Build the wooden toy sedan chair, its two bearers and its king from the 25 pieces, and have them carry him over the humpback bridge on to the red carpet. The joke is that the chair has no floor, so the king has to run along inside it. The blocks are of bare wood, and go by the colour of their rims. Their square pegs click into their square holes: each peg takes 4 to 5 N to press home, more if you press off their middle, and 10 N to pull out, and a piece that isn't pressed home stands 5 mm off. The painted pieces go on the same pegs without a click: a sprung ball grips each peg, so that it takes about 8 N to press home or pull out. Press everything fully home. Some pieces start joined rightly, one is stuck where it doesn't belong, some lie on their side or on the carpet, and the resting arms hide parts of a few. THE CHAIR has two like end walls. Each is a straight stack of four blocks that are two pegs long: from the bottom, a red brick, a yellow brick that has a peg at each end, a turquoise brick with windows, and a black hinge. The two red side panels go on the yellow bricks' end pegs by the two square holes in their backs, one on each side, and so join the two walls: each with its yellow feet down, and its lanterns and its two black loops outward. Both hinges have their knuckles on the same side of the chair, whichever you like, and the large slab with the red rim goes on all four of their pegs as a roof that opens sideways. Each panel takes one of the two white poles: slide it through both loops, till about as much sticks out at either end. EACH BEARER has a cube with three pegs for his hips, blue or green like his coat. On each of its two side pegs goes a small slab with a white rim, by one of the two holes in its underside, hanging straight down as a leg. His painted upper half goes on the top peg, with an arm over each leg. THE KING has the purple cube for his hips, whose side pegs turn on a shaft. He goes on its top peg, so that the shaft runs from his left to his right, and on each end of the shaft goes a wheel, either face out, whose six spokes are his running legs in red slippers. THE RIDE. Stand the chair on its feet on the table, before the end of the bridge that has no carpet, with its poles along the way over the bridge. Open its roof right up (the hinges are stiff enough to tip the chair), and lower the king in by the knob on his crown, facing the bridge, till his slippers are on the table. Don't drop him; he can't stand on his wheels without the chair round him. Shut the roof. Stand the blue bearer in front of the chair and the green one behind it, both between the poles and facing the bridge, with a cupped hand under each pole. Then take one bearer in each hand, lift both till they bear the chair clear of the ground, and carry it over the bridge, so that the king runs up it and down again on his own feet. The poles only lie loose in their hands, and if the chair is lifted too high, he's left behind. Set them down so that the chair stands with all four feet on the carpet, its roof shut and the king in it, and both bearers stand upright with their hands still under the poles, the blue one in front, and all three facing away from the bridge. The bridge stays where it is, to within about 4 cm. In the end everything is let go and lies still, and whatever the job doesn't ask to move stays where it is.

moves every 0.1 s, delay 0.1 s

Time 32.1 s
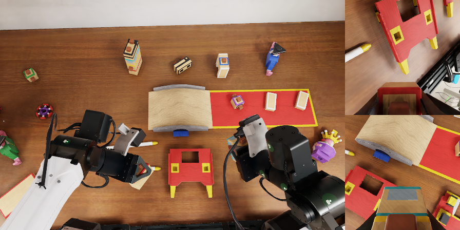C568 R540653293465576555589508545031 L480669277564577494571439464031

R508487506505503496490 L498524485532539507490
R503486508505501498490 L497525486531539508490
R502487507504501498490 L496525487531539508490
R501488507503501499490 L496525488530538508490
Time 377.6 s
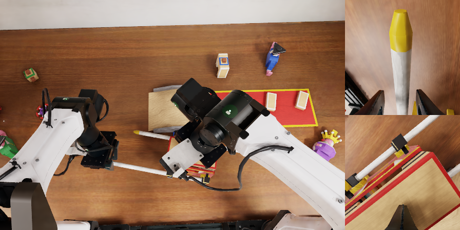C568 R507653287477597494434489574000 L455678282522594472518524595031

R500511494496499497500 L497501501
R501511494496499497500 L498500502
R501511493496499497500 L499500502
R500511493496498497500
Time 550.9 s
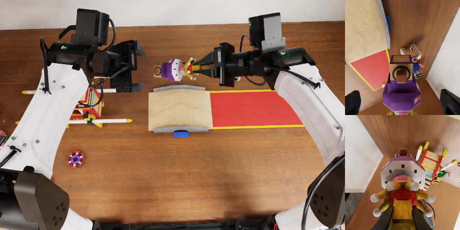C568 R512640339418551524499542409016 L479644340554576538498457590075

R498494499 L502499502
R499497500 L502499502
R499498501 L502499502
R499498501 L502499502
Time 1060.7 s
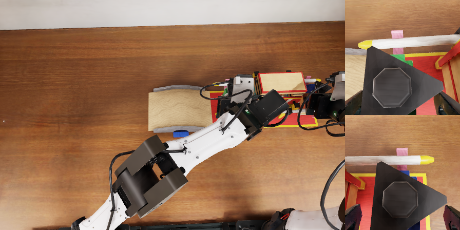C568 R612671337497569573600501503078 L543672333500572570600501499064

R499482490 L500475489
R499483488 L502471486
R498485487 L503471485
R498485487 L502472484
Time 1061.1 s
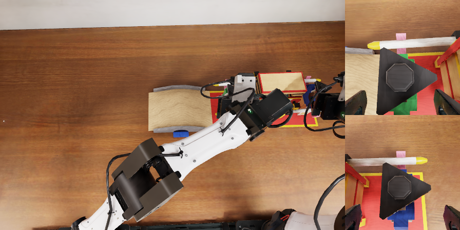C568 R612664334497568573600502502078 L543666331499572569600501500064

R498485487 L501475484
R498485488 L501476485
R499486488 L502477485
R498489490 L502479487
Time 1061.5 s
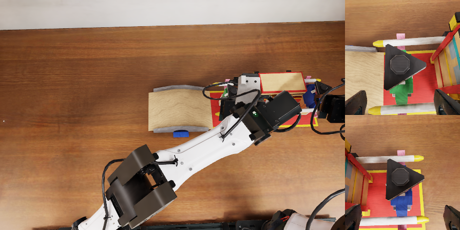C568 R613658330497568573600502502078 L543660327500572570600501500064

R498491491 L501481488
R498496494 L500487492
R498500497 L500491494
R498503498 L500494495
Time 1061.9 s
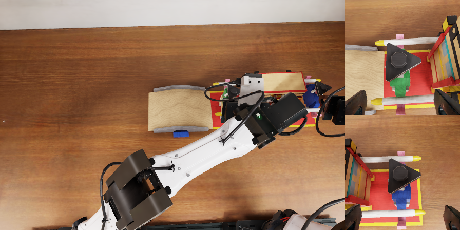C568 R613655327498568574600501502078 L543656324500571570600500500064

R497504498 L500495495
R497504498 L500495495
R498504498 L501495496
R498504498 L500496497
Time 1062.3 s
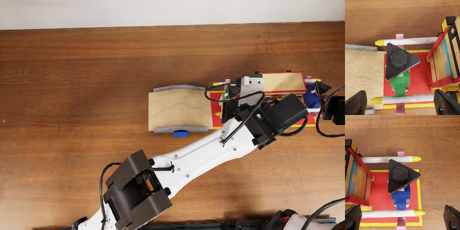C568 R613654327498568574600501502078 L543656324500571570600500500064

R497504498 L500496497
R498504498 L500496498
R498504498 L500496498
R498504498 L500496497
R498504498 L500496497
R497504498 L500496498
R498503499 L500496498
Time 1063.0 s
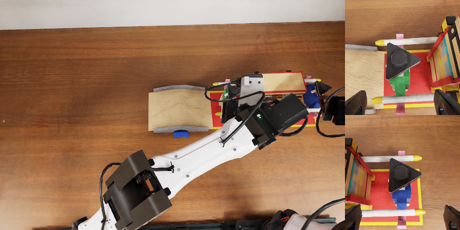C568 R613655327497568573600501503078 L543656324500571570600500500064

R499503500 L500496497
R499503500 L500496497
R499503500 L500496497
R499503500 L500497498
R499503500 L500496498
R499503500 L500497498
R499502500 L500497498
R499503500 L500497498
R499503500 L500497498
R499502500 L500498498
R499502500 L500498498
R499502500 L500498498
R499502500 L500498498
R499502500 L500498498
R499502500 L500498498
R499502500
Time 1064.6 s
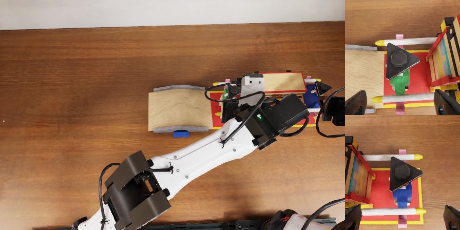C568 R612655327497568573600501503078 L543655324501571570600499500064

hold
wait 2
R495492491498501500500 L491489497499501501500
R491483482497503501500 L482478494498501501500
R477475469497509500500 L460466496496503500500
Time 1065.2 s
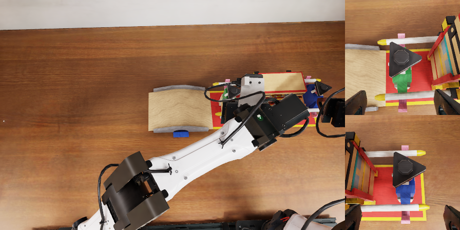C568 R610656325495571570600504503078 L542653323500572570600501500064

R467470461497516498500 L441463499494505500500
R461483453495522499500 L425474498492507502500
R462503448493525502500 L419486498491508504500
R476517451492527502500 L422501488490511505500
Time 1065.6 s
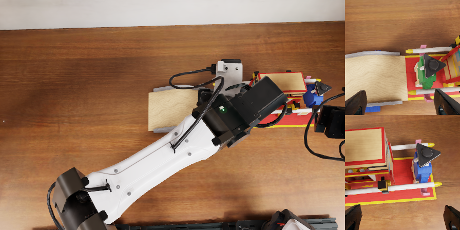C568 R598644312503571570600502494078 L522636321504572569600497498064

R487521456494526502500 L426508482490513505500
R496520466496523501500 L429515474491515504500
R500519473496519501500 L432518470492516502500
R503517481496515501500 L437526462494517502500
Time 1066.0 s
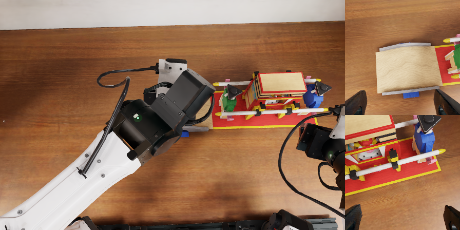C568 R590645299515573567597503475078 L494632315507576565600498492064

R504517486496511501500 L442532458495518502500
R504516491496508500500 L454540457496519502500
R503515493496506500500 L463544459497519502500
R502514494496504500500 L477545465498518502500
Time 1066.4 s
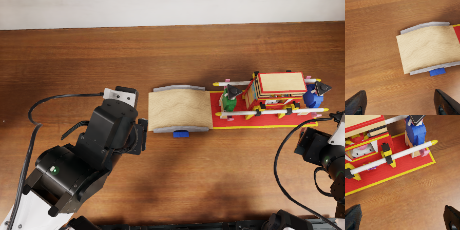C568 R590646296520573565595503468078 L471637301513575565598499482064

R502514495496504500500 L485543471498516502500
R502514495496503500500 L494536481497514501500
R502514495496503500500 L498531487496511501500
R502514495496503500500 L504523493496509500500
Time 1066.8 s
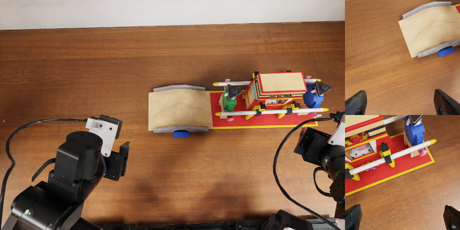C568 R590646296521573565594503467078 L463645292519573565596500472064

R502514495496503500500 L506519496496507500500
R502514495496503500500 L505516499496505500500
R502514495496503500500 L504517500495504500500
R501514495496503500500 L504517500495503500500
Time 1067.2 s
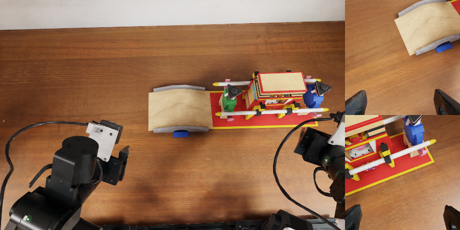C568 R590647296521573565594503466078 L463646290522573565595501467064

R501510497497502500500 L504517500495503500500
R501505498 L504516500495502500500
R501504498 L504516500495502500500
R501504498 L504516500495502500500
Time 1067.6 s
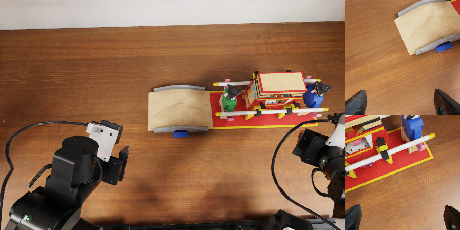C568 R591649295522575563594502465078 L463646290522573565594501467064

R501504499 L504516500495502500500
R501504499 L504516500495502500500
R501504499 L503513499496502500500
R501504498 L503509500497502500500
R501504498 L502505500
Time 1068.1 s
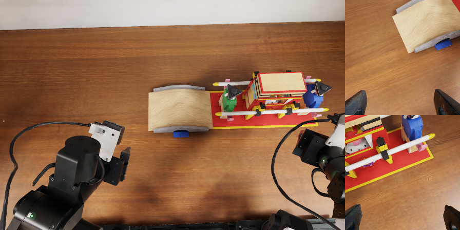C568 R591649295522575563594502465078 L464649290522574563594500466064

R501504499 L501503500
R501503499 L500503500
R501503499 L500503500
R501503499 L500503500
R501503499 L500503500
R501503499 L500503501
R501502499 L500503501
L500503501
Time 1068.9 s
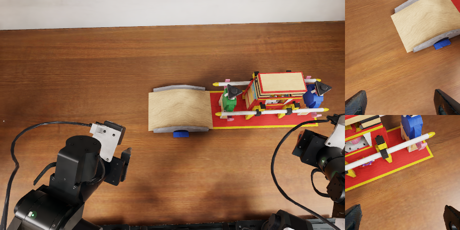C568 R591649295522575562594502465078 L464649290523574563594500466064

L500503500
L500503500
L500503500
L500503500
L500503500
L500503500
L500502501
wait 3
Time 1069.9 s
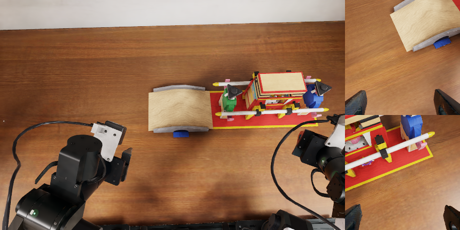C568 R591649295522575562594502465078 L464650290523575562594500465064

hold
hold
hold
hold
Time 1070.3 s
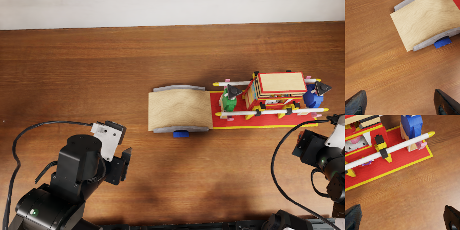C568 R591649295522575562594502465078 L464650290523575562594500465064

done
